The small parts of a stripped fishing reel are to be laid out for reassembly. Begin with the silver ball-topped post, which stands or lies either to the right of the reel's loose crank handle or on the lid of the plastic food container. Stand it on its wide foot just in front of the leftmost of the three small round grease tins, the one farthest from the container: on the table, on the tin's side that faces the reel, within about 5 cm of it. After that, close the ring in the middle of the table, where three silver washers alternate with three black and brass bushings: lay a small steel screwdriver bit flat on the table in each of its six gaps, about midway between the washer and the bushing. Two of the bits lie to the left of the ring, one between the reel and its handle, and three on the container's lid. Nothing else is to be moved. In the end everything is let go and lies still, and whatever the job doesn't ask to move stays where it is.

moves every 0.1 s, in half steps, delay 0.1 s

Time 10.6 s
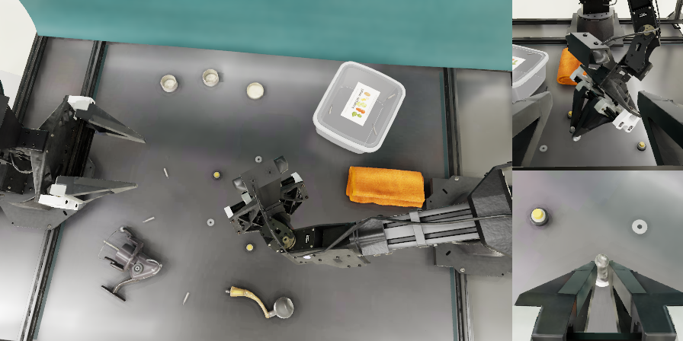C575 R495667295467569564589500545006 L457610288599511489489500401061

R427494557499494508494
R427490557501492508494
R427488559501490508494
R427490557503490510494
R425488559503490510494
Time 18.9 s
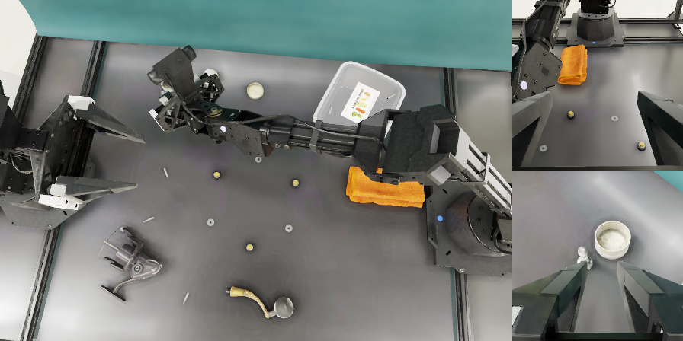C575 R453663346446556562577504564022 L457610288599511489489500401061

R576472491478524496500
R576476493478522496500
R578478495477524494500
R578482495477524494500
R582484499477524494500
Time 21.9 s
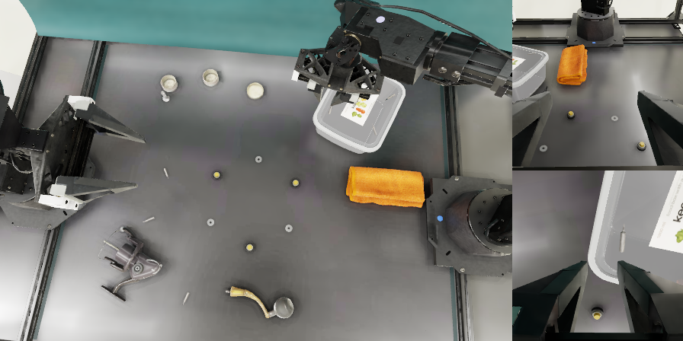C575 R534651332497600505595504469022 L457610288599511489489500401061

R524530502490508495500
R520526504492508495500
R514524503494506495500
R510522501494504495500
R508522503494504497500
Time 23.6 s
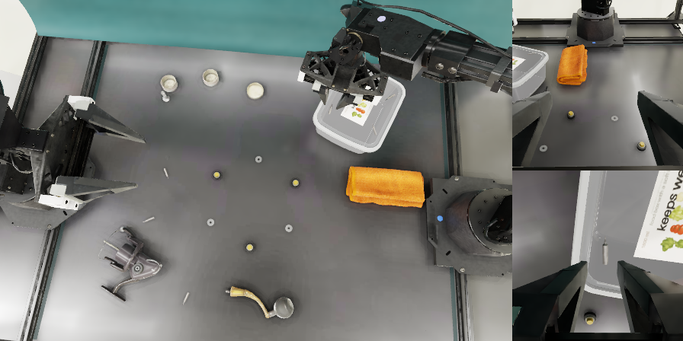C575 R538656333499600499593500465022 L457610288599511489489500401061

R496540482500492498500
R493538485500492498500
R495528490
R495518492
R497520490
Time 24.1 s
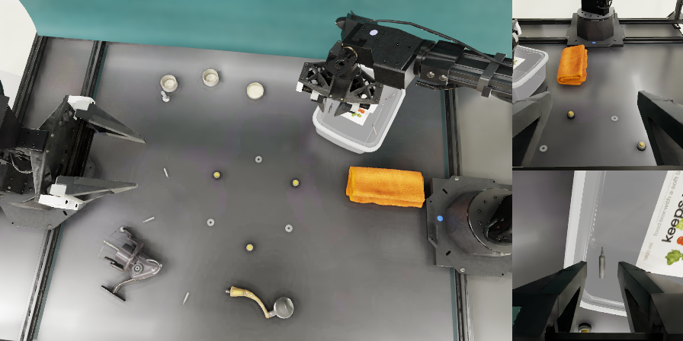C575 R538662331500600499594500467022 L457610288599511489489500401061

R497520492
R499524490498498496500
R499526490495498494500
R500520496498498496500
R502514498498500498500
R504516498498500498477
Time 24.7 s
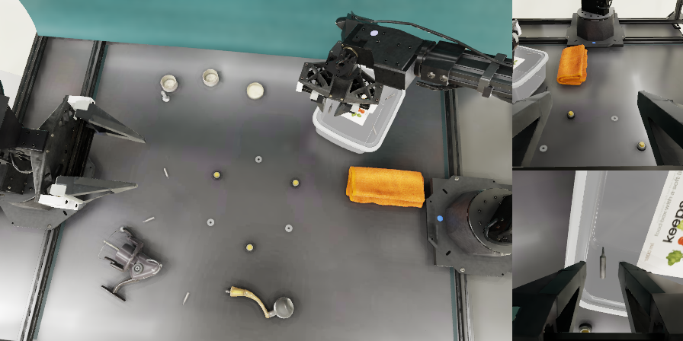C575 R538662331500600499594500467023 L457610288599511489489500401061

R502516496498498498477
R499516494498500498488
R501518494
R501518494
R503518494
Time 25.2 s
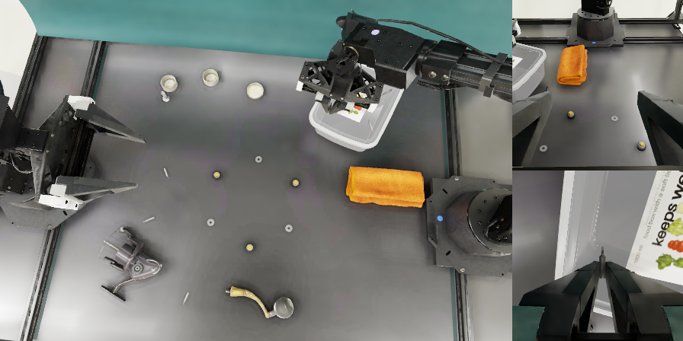C575 R537661332499600500594501467003 L457610288599511489489500401061

R501500494
R503482494500500498497
R501462488
R493444489
R489448493
R488466495
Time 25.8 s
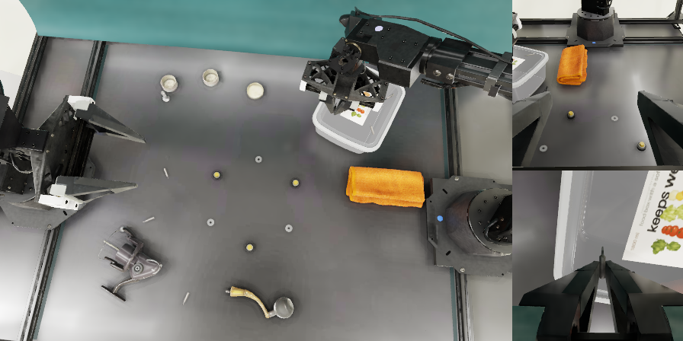C575 R539658330502600497594498466003 L457610288599511489489500401061

R488478499
R488480499
R488480499
R488480501504498504497
R488486499
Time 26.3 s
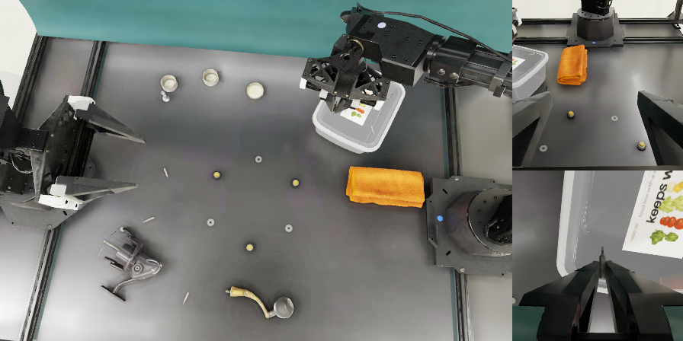C575 R539656330501600498594498466003 L457610288599511489489500401061

R494492499
R496496498
hold
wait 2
R492504479500498500508
R482506455
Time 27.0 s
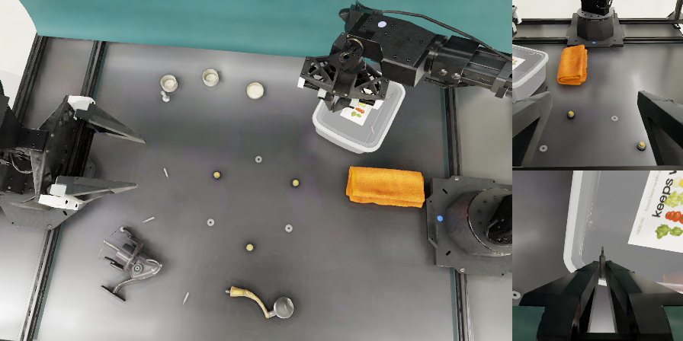C575 R537654329500600499594500467003 L457610288599511489489500401061

R474510436500494500500
R476518426498492498500
R478524426498492498500
R480528427498494498500
R482532429498494498500
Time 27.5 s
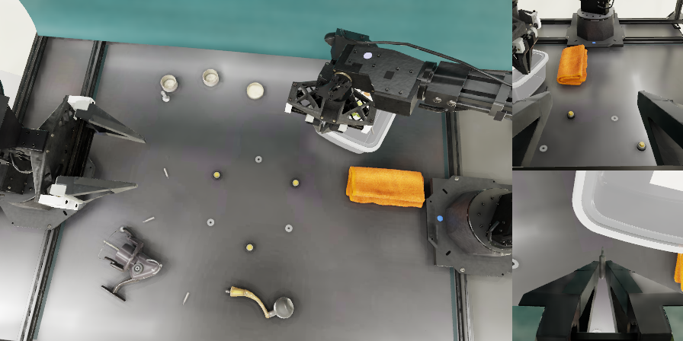C575 R531656317499600500596501471003 L457610288599511489489500401061

R482536431498494498500
R482542433498494496500
R484548433498494496500
R484554435497494494500
R485558437497494494500
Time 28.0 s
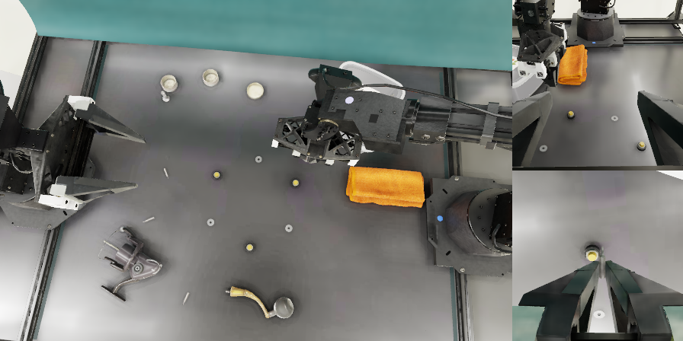C575 R524661303497600501597503475003 L457610288599511489489500401061

R489560437497492494500
R491562441497492494500
R491560445497494494500
R496556452497496494500
R501550462497496494500
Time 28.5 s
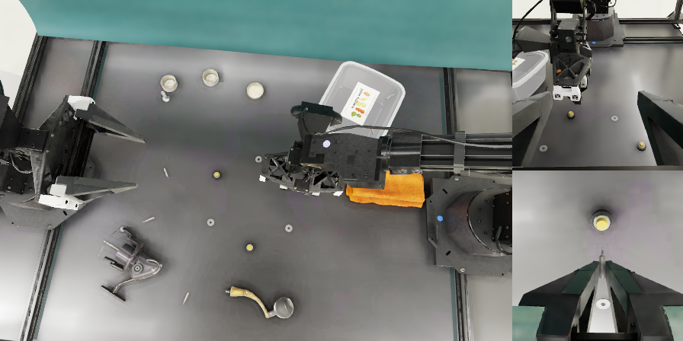C575 R519670290497600500598503480003 L457610288599511489489500401061

R506538475499498494500
R508534481499498494500
R509534485499500494500
R509536485497498494500
R511534487497498494500
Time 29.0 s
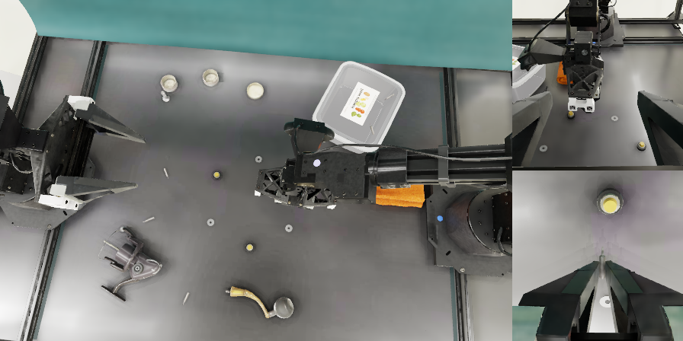C575 R517675285497600500598503481004 L457610288599511489489500401061

R511532487497498494500
R513530485499498494500
R513532485499500494500
R513528487499500494500
R513524493499498494500
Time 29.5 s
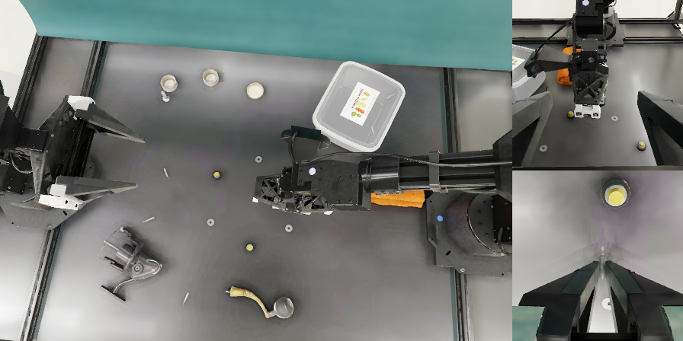C575 R515678283497600500598503482004 L457610288599511489489500401061

R516522497499500492500
R516520499499500492500
R516516499499500494500
R514516499
R514516499
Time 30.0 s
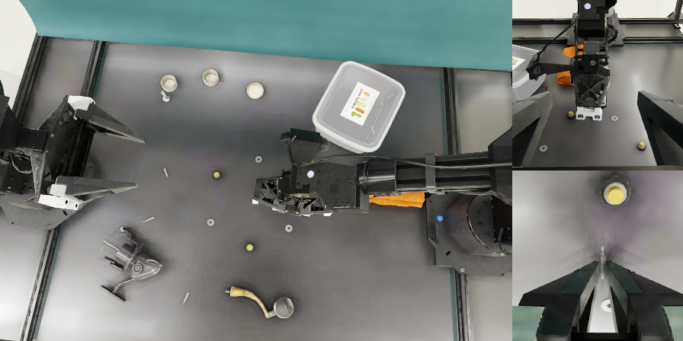C575 R516679283498600500598502482004 L457610288599511489489500401061

R512512499
R510508497
R506504499
hold
hold
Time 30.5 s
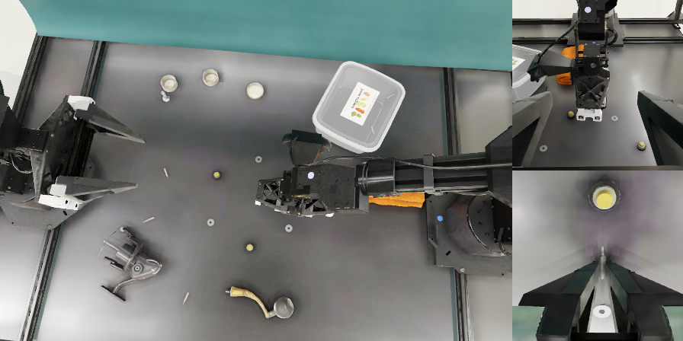C575 R517680282500600500598500482004 L457610288599511489489500401061

hold
R500506500
R498510500
R500510500500500500514
R500508500500500500510
R508490503500498498512
R517472509498498496506
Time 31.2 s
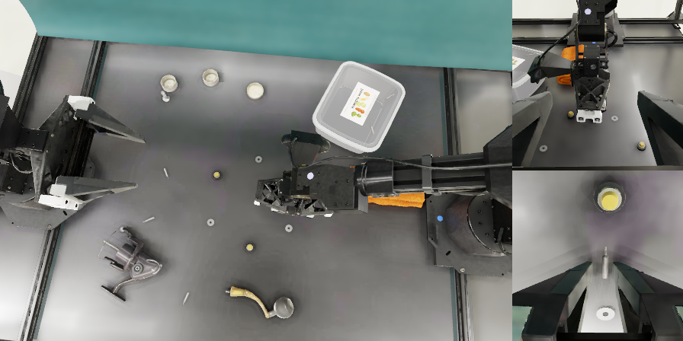C575 R517681283499600500598501482015 L457610288599511489489500401061

R530452521500492498500
R535434533500488502500
R542434545500488502500
R544440548500488502500
R548448550500488502500
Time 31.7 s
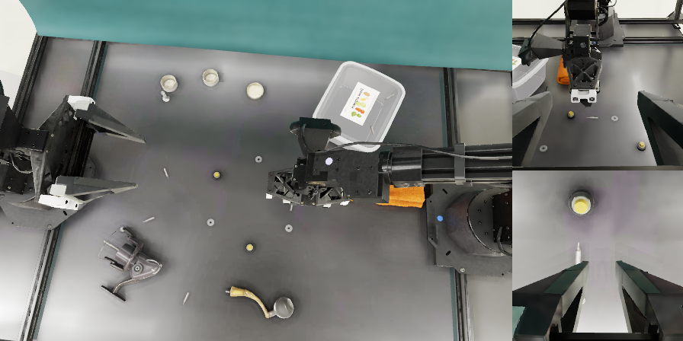C575 R525671287501600499600499492019 L457610288599511489489500401061

R550452550500488502500
R552456550500488500500
R553456552500488500500
R553460552500488500500
R555462551500488502500
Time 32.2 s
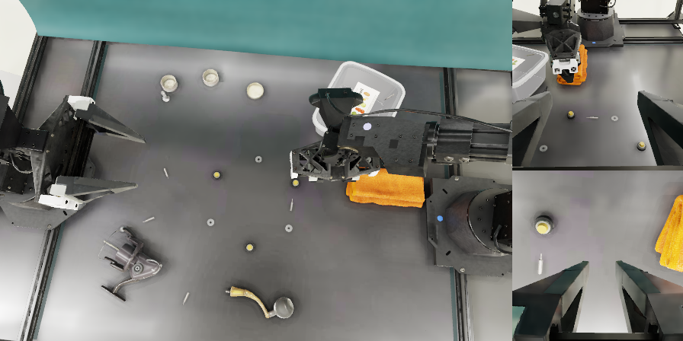C575 R535663296501600499600499502019 L457610288599511489489500401061

R555466553500490502500
R557470553500490500500
R557478553500488500500
R561482553500488500500
R556490549500490502500
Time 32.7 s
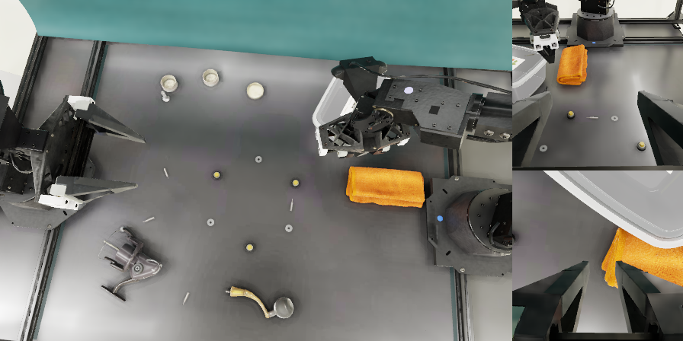C575 R546657307501600499599499513019 L457610288599511489489500401061

R550494544500492502500
R539496539500494500500
R524496524
R520498520500498500500
R520500520500496502500
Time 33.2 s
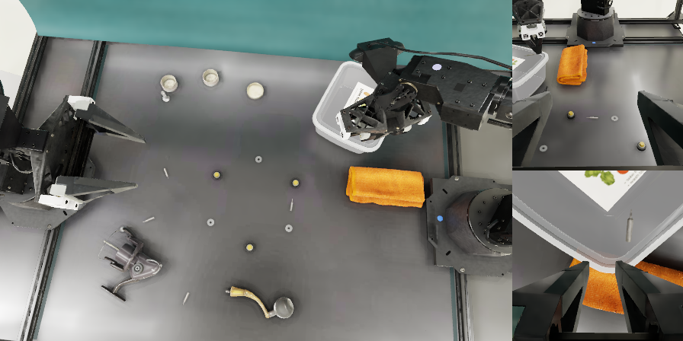C575 R555656314501600499598499519019 L457610288599511489489500401061

R520500522
R518500521500498502500
R514500517
R513500515500498500500
R515500517500498500500
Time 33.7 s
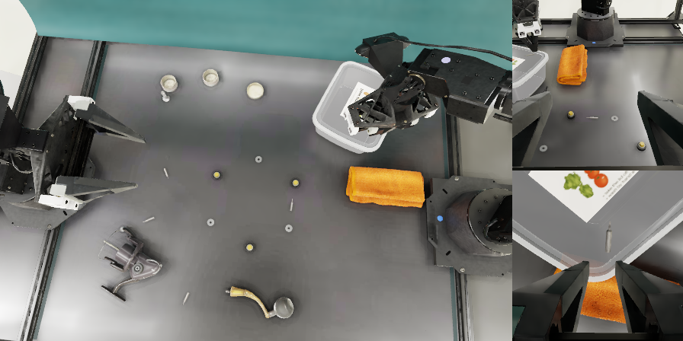C575 R559656317501600499597499522019 L457610288599511489489500401061

R513500515
R511500513
R507500507
R505498506
R503498506
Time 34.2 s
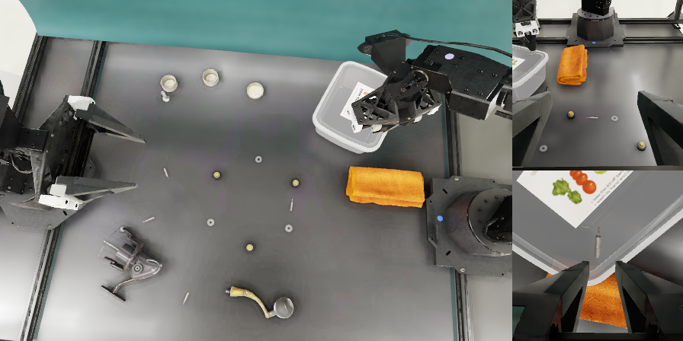C575 R560657318501600499597499523019 L457610288599511489489500401061

R503498506
R500498504
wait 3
R494514501
R488530497498500498500
R490536495
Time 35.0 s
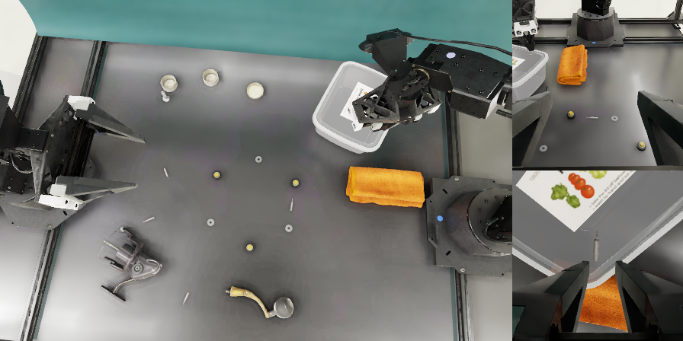C575 R560657319500600499597500523019 L457610288599511489489500401061

R493534493498502498500
R495526490
R497522490
R499520490
R497520490496500496500
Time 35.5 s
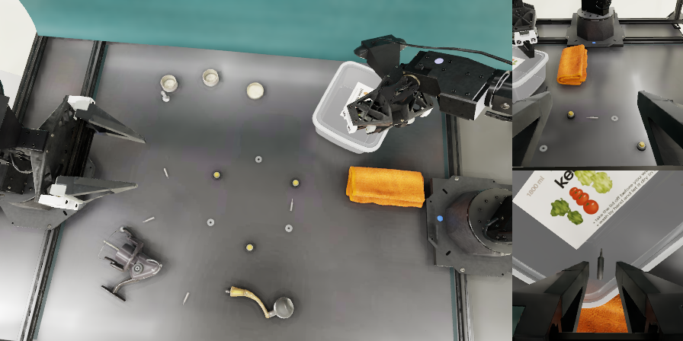C575 R559662319500600499598500522019 L457610288599511489489500401061

R501524488495500494500
R501524488495500492500
R501520492495502494500
R501516494
R502516496496502496481
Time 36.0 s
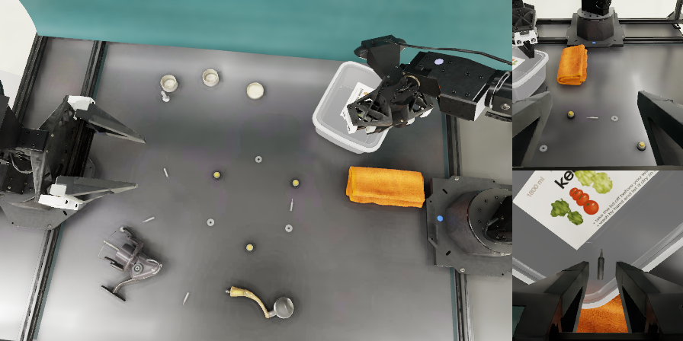C575 R559662319500600500598500522019 L457610288599511489489500401061

R501516494496502496481
R505516494495500494491
R505516494495502494500
R505514494
R505514494
R505498494498500498497
R504480496500500498497
R499460494
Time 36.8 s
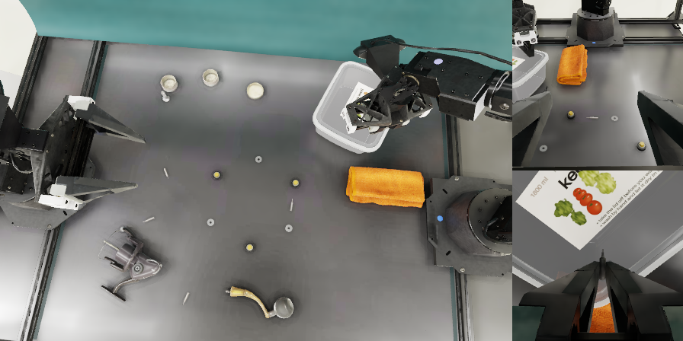C575 R559661319500600499598500522003 L457610288599511489489500401061

R490444497
R486456499
R488476499
R490490497
R490492499
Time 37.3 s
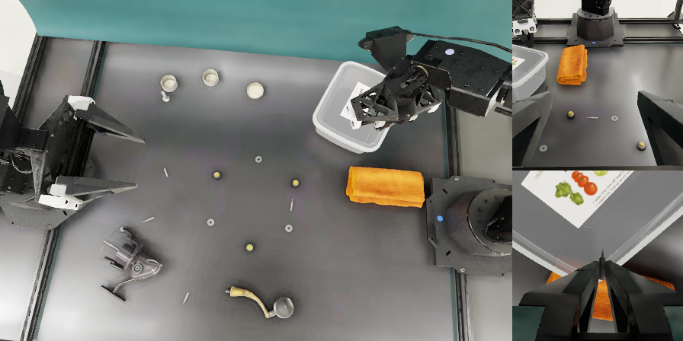C575 R559655319501600498598499521003 L457610288599511489489500401061

R490492499
R494496499
R496496500
hold
hold
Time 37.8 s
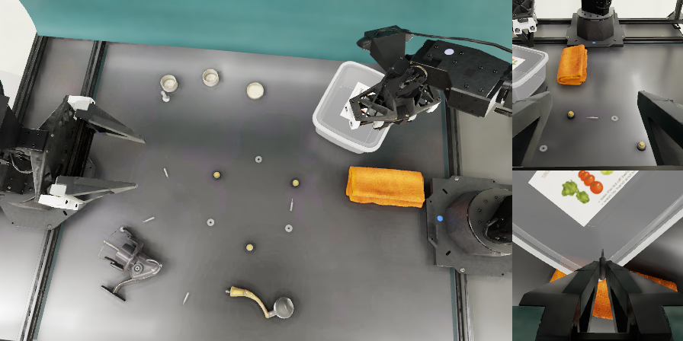C575 R558654318501600499598499521003 L457610288599511489489500401061

R475502492500492502508
R452504484500482502500
R434506476500474500500
R428510474498472498500
R428512474498470498500
R430514476498470498500
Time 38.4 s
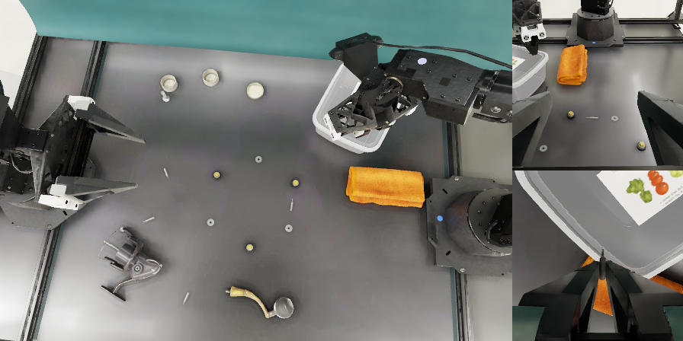C575 R547654315500600500594500535003 L457610288599511489489500401061

R430520476500470500500
R430524476500472500500
R434530476500472500500
R434534478500470500500
R438542479500470498500
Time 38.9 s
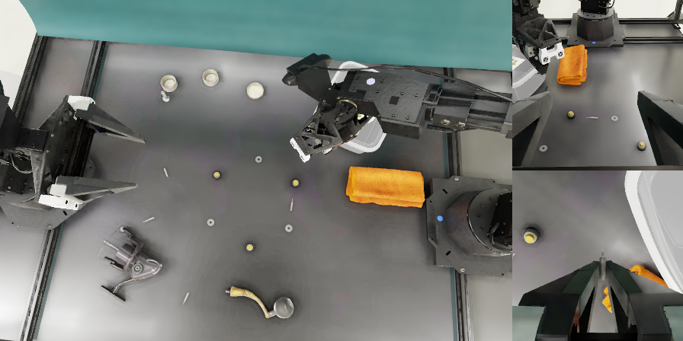C575 R532659309501600499584500554003 L457610288599511489489500401061

R442548481500470498500
R446552483500470500500
R446554483500470500500
R467536491500482500500
R471532490500484500500
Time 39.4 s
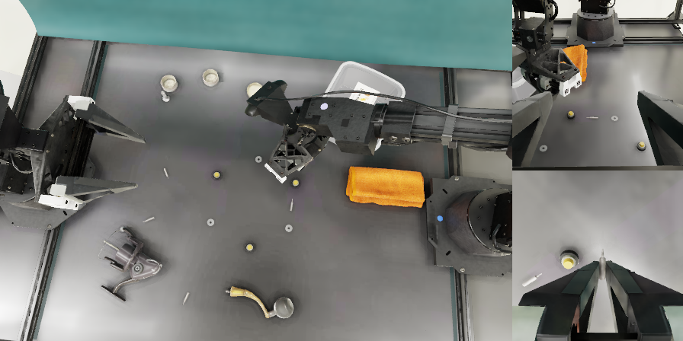C575 R520669305501600500571499570003 L457610288599511489489500401061

R471534492500482500500
R471536490500480500500
R481524494500486500500
R484520497500490502500
R486520497498492500500
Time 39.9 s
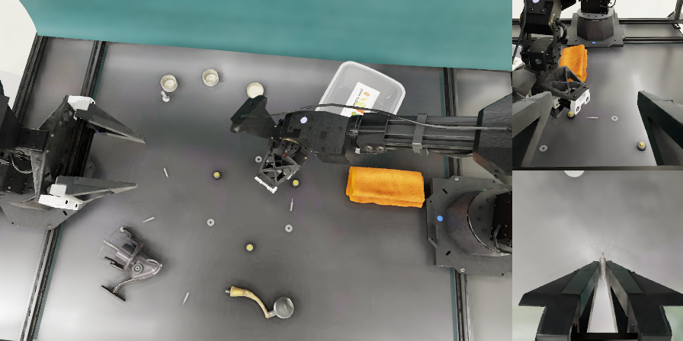C575 R515675303502600500563499577003 L457610288599511489489500401061

R488520497500492500500
R488518495500494500500
R488516495500494502500
R490514497500494500500
R490512497500492500500
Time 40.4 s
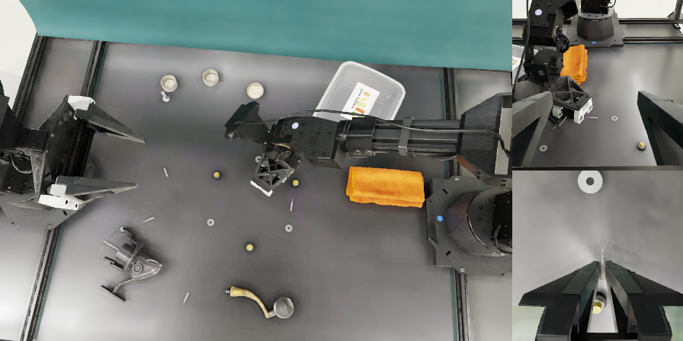C575 R512679302502600500560499580003 L457610288599511489489500401061

R492512499500494500500
R496508498
R498504500
hold
hold
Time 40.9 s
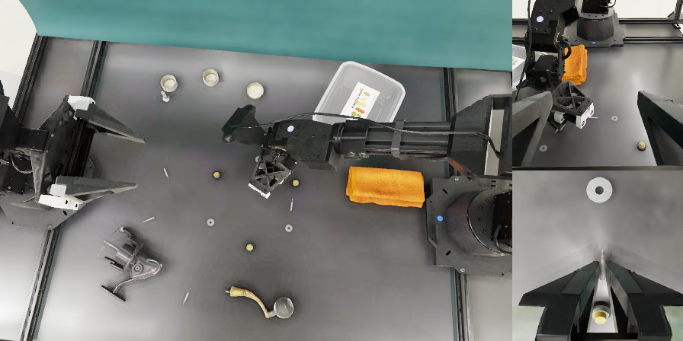C575 R511680302502600500559499581003 L457610288599511489489500401061

hold
hold
hold
R500504500
R500510500
R502510498498500500514
